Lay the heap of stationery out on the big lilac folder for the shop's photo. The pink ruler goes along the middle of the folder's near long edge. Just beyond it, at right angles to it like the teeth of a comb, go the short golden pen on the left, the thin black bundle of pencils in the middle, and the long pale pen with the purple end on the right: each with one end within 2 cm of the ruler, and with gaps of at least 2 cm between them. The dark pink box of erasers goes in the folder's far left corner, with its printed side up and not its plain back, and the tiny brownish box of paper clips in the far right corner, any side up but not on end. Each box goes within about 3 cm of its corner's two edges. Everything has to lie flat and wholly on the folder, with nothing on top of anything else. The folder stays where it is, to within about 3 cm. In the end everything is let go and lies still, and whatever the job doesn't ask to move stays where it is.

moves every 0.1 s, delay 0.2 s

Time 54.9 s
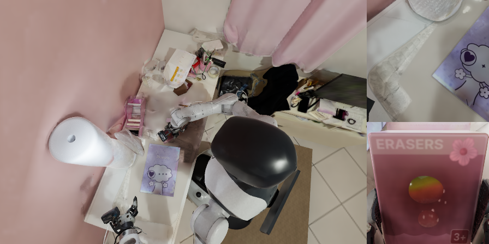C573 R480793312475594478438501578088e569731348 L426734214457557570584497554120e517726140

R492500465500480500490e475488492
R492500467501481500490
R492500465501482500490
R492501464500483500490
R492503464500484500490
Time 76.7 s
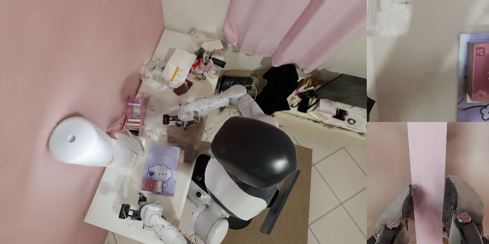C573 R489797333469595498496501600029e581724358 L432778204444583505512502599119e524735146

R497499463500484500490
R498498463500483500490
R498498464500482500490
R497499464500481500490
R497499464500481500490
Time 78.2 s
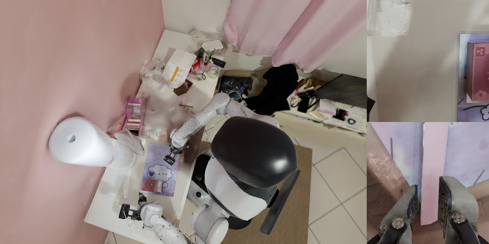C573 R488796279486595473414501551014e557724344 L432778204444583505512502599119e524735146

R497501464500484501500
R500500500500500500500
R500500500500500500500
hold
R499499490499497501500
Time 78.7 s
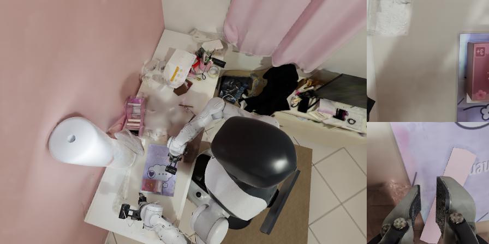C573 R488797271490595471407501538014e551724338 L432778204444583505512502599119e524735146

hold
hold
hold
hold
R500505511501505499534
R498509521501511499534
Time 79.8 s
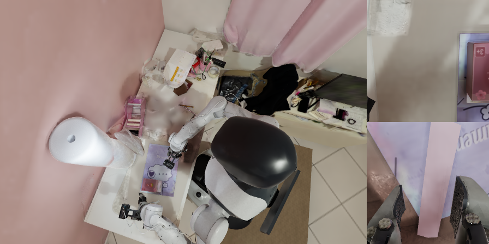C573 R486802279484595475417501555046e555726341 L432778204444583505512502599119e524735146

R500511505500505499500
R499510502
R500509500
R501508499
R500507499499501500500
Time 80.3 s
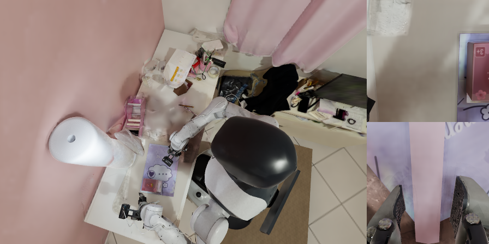C573 R486807281482596476422501562046e557728341 L432778204444583505512502599119e524735146

R500508499
R501508500
R501504499
R501502499
R501502499
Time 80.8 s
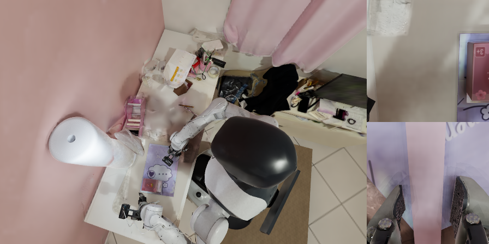C573 R486810281482595475422502563047e557730341 L432778204444583505512502599119e524735146

R501502499
R501502500
R501502500
R501502500
R501502500
R501502500
R501502500
R501502500
R501502500
R501502500
R501502500
R501503500
R501503500
R502503500
R502502500
R502502500
R502503500
R502503500
R502502500
R502502500
R502503500
R502503500
R502502500
R502502500
R502502500
R502502500
R502501500
R502501500501500500467
R502501500501500500467
R501501501500500500478
R501501502500500499484
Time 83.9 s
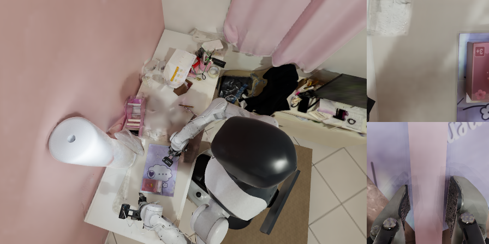C573 R486810280482595475422501563030e557730340 L432778204444583505512502599119e524735146

R501501502500501499484
R501501502501501500484
R501501502
R501501501
hold
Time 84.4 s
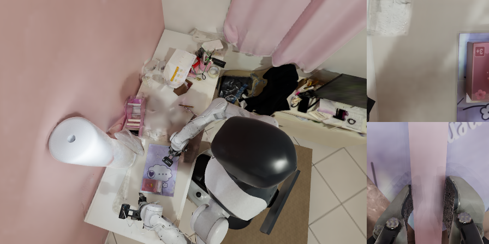C573 R486810280482595475422501563030e557730341 L432778204444583505512502599119e524735146

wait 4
R501497501
R501492501
R499486500
R496481498
R495485497
R496491498
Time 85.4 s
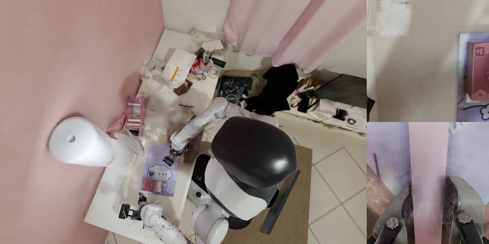C573 R487807281483596477422502563030e558729341 L432778204444583505512502599119e524735146

R497495498
R496495498
R496495498
R496495498
R497496498
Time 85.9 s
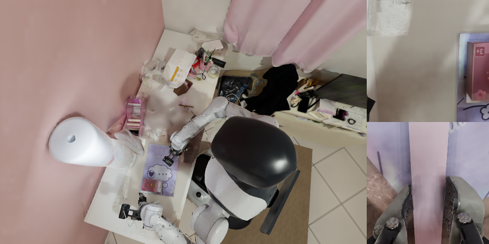C573 R487806282483596477422501563030e557728342 L432778204444583505512502599119e524735146

R498498498
R499499499
hold
hold
hold
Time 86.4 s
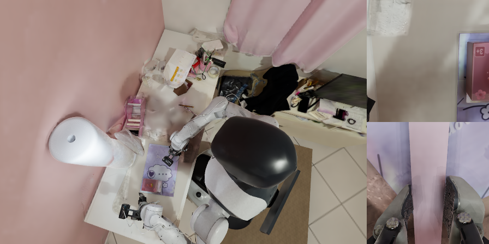C573 R486805281482595476422501563030e556728341 L432778204444583505512502599119e524735146

R499499485500494500490
R499499471500488500490
R501499465500483500490
R501501468500481499490
R500501470500481500490
R500500470501481500490
R500501471501483500490
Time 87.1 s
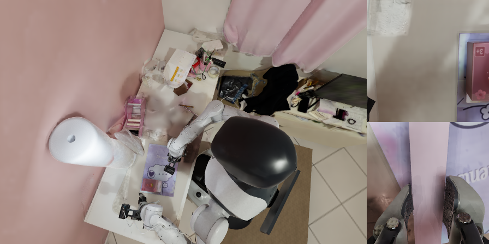C573 R486804266490595471408502538030e549727334 L432778204444583505512502599119e524735146

R499501474500486500490
R500501482501490500490
R500505487501494500490
R501508489501496500490
R502509490501497499490
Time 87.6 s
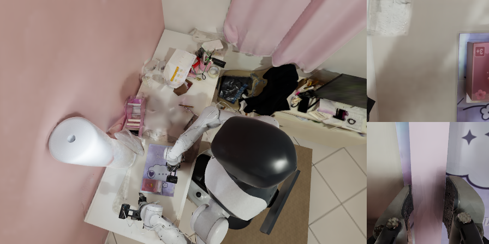C573 R485804254496595470401501517030e543726325 L432778204444583505512502599119e524735146

R502506492
R501507495
R502508497
R503509497
R502509498
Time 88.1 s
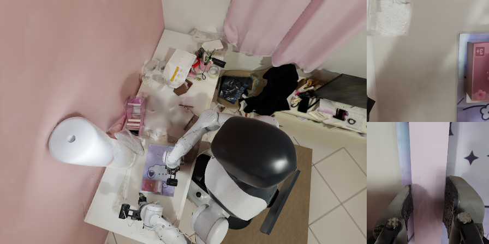C573 R485807251497595470401501515030e542727321 L432778204444583505512502599119e524735146

R502508499
R502507499
R502505499
R502503499
R502502500
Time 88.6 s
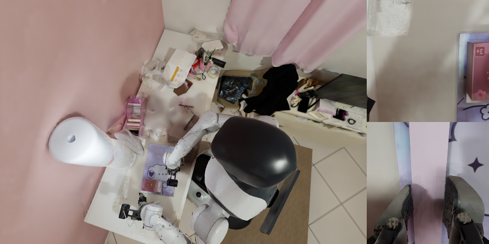C573 R485809250497595470401501515030e542728320 L432778204444583505512502599119e524735146

R502502500
R502502500
R502502500
R501501500
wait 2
R501501500500500500514
R501500500500500500507
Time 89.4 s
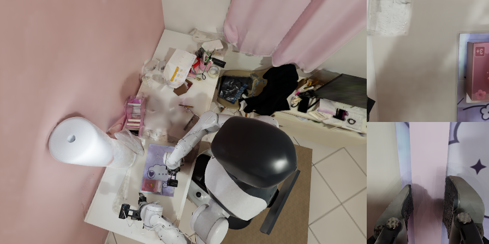C573 R486810250497595470401502514030e542728319 L432778204444583505512502599119e524735146

R500500500
hold
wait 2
R500493500
R500486500
R499477504499500501524
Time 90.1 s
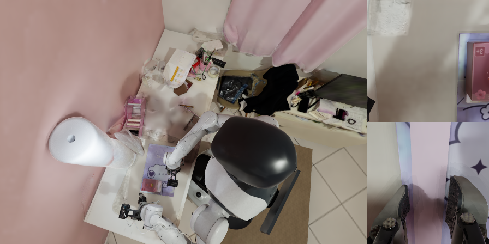C573 R487809250498596470401502514037e542727320 L432778204444583505512502599119e524735146

R500472508499500501523
R500470510500500501515
R500469509
R498480505
R497492503
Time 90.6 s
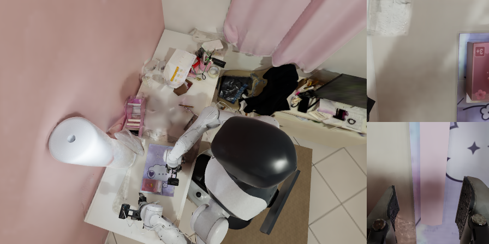C573 R488797253498595470401502514059e542724325 L432778204444583505512502599119e524735146

R499498501
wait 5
R499499500499501500500e501501500
R497497500497504500500e504506502
R494494500494507500500e509512504
R491491503491511501500e515518507
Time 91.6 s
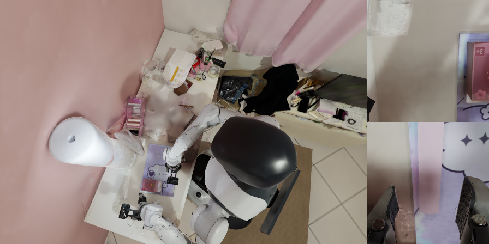C573 R486794254496595468401501516059e544724328 L432778204444583505512502599119e524735146

R487489510489515501500e521522509
R485489519488519501500e526526510
R484491530488522500500e532528510
R486494544489525500500e537529510
R488499559490528500500e543529510
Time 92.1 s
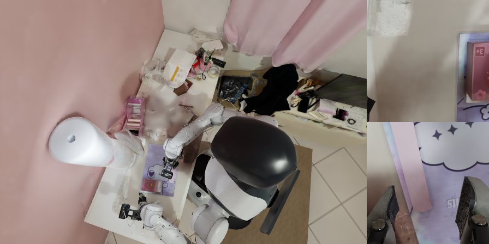C573 R479789261484588455410505542059e555734332 L432778204444583505512502599119e524735146

R494505573491530499500e548528509
R503511586494532498500e551525507
R514516597497533497500e554521506
R526518603499533496500e555517505
R537519605502532496500e554511504
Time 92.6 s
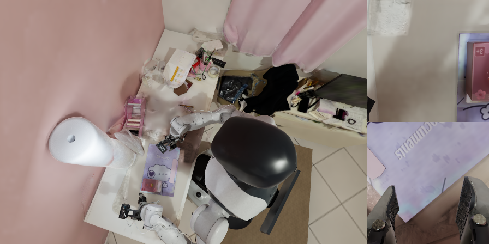C573 R477791299461583461445513582059e577745337 L432778204444583505512502599119e524735146

R547518604504530495500e553507503
R555515598506527495500e550503502
R557509590507525495500e545499502
R557505579508522495500e540496501
R553500568508518495500e534495501
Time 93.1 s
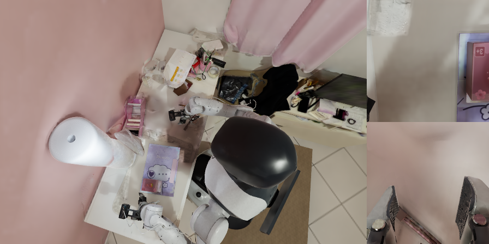C573 R498798350454588491494507600059e601749339 L432778204444583505512502599119e524735146

R546498553506514496500e527495501
R534497538505510497500e519495500
R521499521503506498500e511497500
R508500507e505499500
R502501502
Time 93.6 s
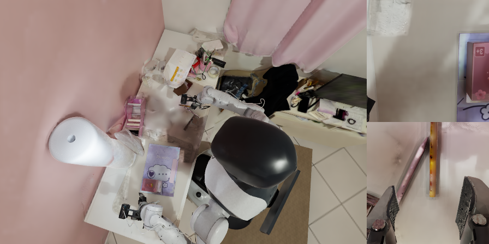C573 R517797374459591510517496599059e613747340 L432778204444583505512502599119e524735146

hold
hold
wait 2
R498513500497500497466
R495525500495500494467
R495527499495500494478
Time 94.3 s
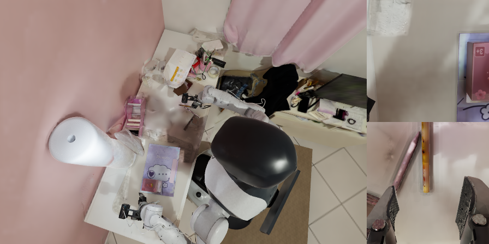C573 R518799375461592510517497598048e613747340 L432778204444583505512502599119e524735146

R496524499496500496494e488497507
R498519499498500498500e495495507
R500515500
R500510500
R500507499
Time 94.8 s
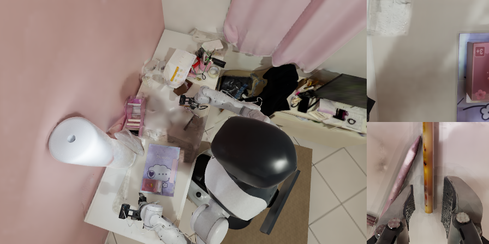C573 R516809375467594505517501598026e608746342 L432778204444583505512502599119e524735146

R500504499500500500474
R500502499499500500474
R500501499499500500486
R500501499500500500488
R500501498500500500488
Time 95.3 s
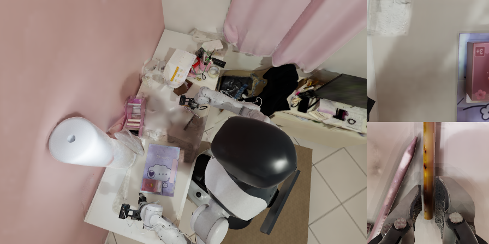C573 R516811375467594505518501598012e608746342 L432778204444583505512502599119e524735146

R500501498500500500488
R500496499e502495505
R500490499e503493508
R500472501
R499456501
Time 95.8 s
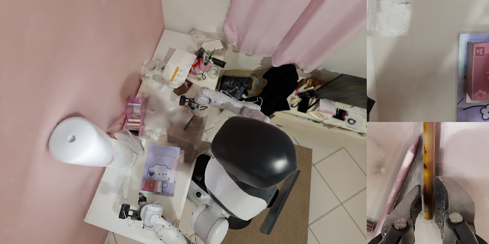C573 R516810375467594504518502598012e608745343 L432778204444583505512502599119e524735146

R497467503
R497487504e501494507
Re501496504
hold
hold
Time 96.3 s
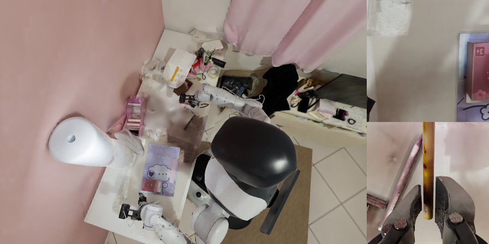C573 R516799375467594504518502598012e609743346 L432778204444583505512502599119e524735146

hold
R497498486
R494498472
R492500463498498500490
R493500463e502497503
R493499464e502495505
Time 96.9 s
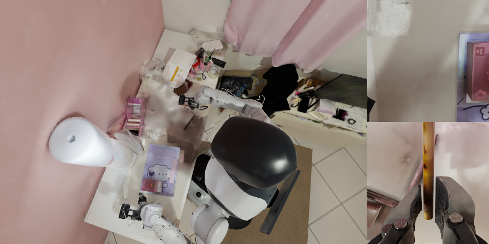C573 R514798366466594504518502598012e610743345 L432778204444583505512502599119e524735146

R494498465
R492498464499499500490
R492499463
R492499463498498500490e495498503
R492499463e494496506
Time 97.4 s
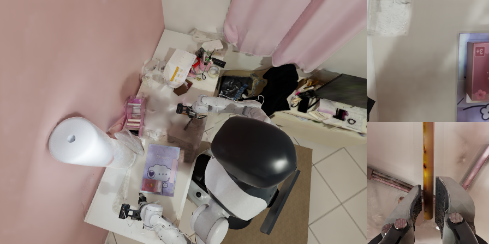C573 R511797349467594503518503598012e608744344 L432778204444583505512502599119e524735146

R492498467499499500490
R491498465
R490498464499499501490
R490498463498498501490e487498503
R490498464e485496506
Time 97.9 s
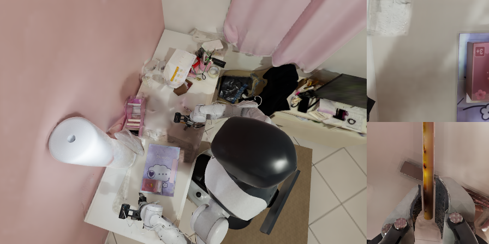C573 R507797332466594500517506598012e604745344 L432778204444583505512502599119e524735146

R490498467499498500490
R489498465
R489499465498499501490
R488498464e480498500
R489499465e477495503
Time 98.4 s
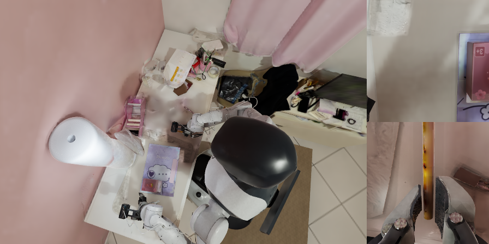C573 R502796314466594497516509598012e596746342 L432778204444583505512502599119e524735146

R488498467499498500490
R487499466
R487499466498499500490
R487500466e476500492
R486500467499499501490e475498493
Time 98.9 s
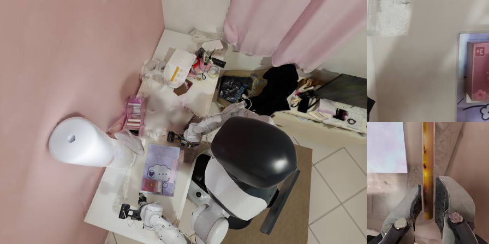C573 R496796297466594494515512598012e585747339 L432778204444583505512502599119e524735146

R485499467499499501490
R486500467
R485500468498499500490
R485500467
R484500468
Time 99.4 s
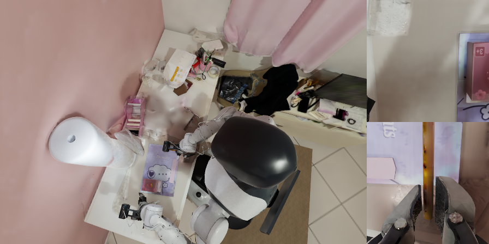C573 R489796281465593491514514598012e573748332 L432778204444583505512502599119e524735146

R484501468499499500490
R483501468
R483501468498499500490
R483500468
R484501469
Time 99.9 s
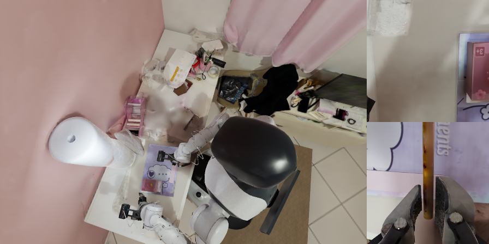C573 R481796265465593489513516598012e563748320 L432778204444583505512502599119e524735146

R484501468
R484502468499500501490
R484503468
R488511472
R491515478
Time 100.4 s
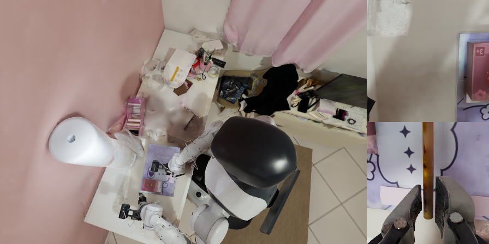C573 R472796249464593488513518597012e555747308 L432778204444583505512502599119e524735146

R496514486499499499490
R498513490
R498513494
R499512495
R500509496
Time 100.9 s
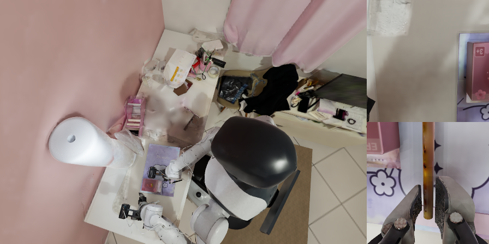C573 R469803242464592487512518598012e553746299 L432778204444583505512502599119e524735146

R500507497
R500507498
R500507498e504503491
R500507498e504503491
R501506497
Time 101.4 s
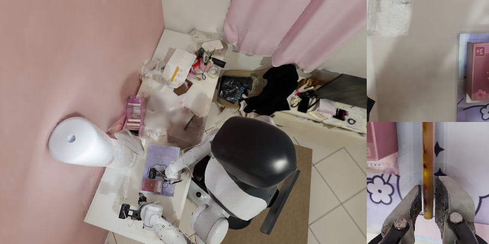C573 R468807241464592487512518598012e554747296 L432778204444583505512502599119e524735146

R500505498
R500503498
R501501498
hold
hold
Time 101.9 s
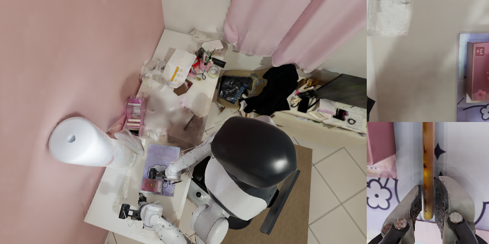C573 R469809241465593487512518598012e555748294 L432778204444583505512502599119e524735146

R500500499500500500514
R500500499500500500509
R500500499500500500507
hold
hold
hold
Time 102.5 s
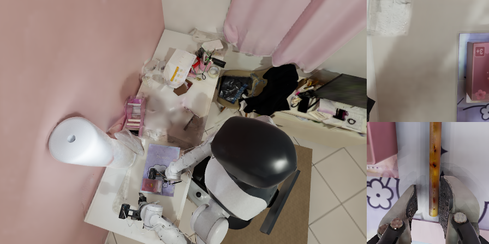C573 R469809240465593487512519598021e555748295 L432778204444583505512502599119e524735146

R500493500
R500486500
R500477504500500500539
R501473509500500500539
R500471511500500501527
R500471511500500501508
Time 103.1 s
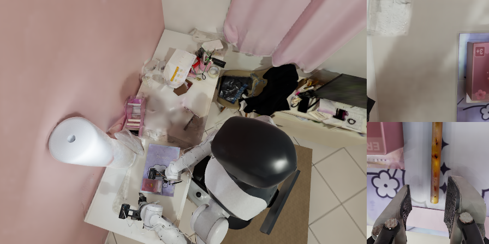C573 R470801241466593486513519597052e554747297 L432778204444583505512502599119e524735146

R500482507
R498493504
R500499502
hold
hold
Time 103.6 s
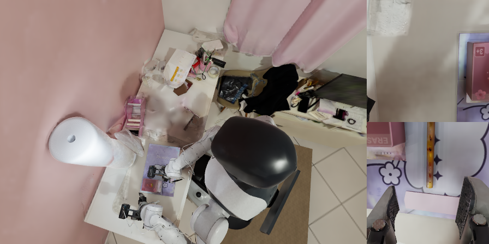C573 R470794244465593486513519597059e554746304 L432778204444583505512502599119e524735146

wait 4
R506500513501497501500
R511500525501495501500
R514501532501494501500
R514499532501493501500
R514499532501492501500
R514499532501491502500
R514500532501491502500
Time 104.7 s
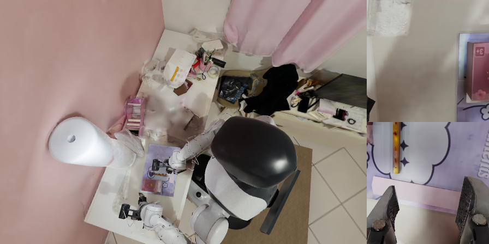C573 R477794258465592484500517598059e560747316 L432778204444583505512502599119e524735146

R514500532501491502500e515491538
R514499532501490502500e514487539
R513499535503489502500
R514500533502489502500
R514500532501489502500
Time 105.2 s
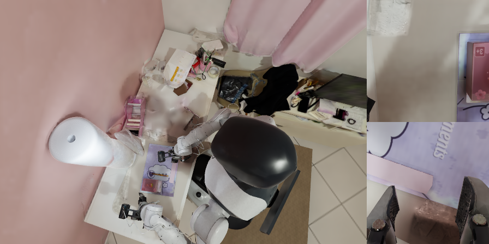C573 R484794275466592479481515597059e569745333 L432778204444583505512502599119e524735146

R513500532501489502500e519486529
R513500532502489502500e518483528
R514500534503488502500
R515501532502488502500
R514501533501489502500
